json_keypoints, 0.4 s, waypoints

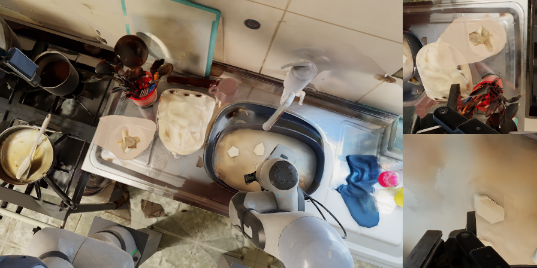R 374 -155 203, 12 0 -99, -49 87 -6, 58. L 332 435 694, -10 -23 -97, 0 97 -23, 88. Camera 186 -1 1368, 22 7 -97, 30 -95 0
{"right": {"points": [359.2, -155.5, 322.5, 392.9, -188.9, 205.6, 354.4, -121.1, 201.2]}, "left": {"points": [343.9, 462.6, 810.4, 332.4, 487.0, 681.6, 332.3, 382.0, 706.9]}}

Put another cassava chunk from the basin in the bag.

{"right": {"points": [378.1, -156.6, 305.2, 413.7, -188.8, 188.4, 374.6, -120.8, 184.2]}, "left": {"points": [343.9, 462.4, 810.4, 332.4, 486.8, 681.6, 332.3, 381.8, 707.1]}}
